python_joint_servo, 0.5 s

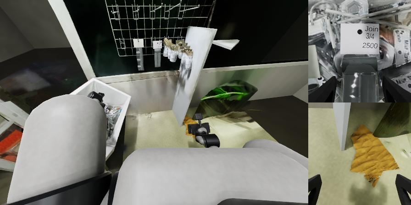R joints 41 18 4 -140 -6 49 -1, 419 -249 313, 73 -14 -66, -1 -98 20, 89. L joints -15 22 17 -75 -36 55 -50, 550 504 339, 35 18 -92, -10 -97 -22, 53. Torso joints 196. Base. Camera 63 61 918, 70 0 -71, 0 -100 0
right.servo_j([0.719, 0.314, 0.064, -2.449, -0.097, 0.847, -0.010])
right.gripper.move(0.089)
left.servo_j([-0.264, 0.385, 0.301, -1.301, -0.634, 0.953, -0.866])
left.gripper.move(0.053)
torso.move(0.196)
base.move(0.000, 0.000, 0.000)

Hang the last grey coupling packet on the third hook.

left.servo_j([-0.299, 0.363, 0.316, -1.208, -0.627, 0.895, -0.825])
left.gripper.move(0.048)
